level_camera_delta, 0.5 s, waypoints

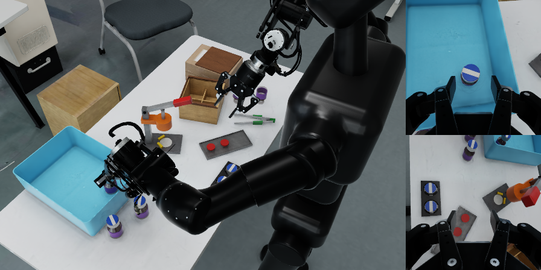R 73 845 860, -52 83 -20, -75 -33 57, 56. L -267 946 692, -37 82 44, 66 -10 75, 55. Camera 1068, 1 75 66, 100 -1 0

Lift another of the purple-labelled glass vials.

R499500500500500500501 L630507462506497516507
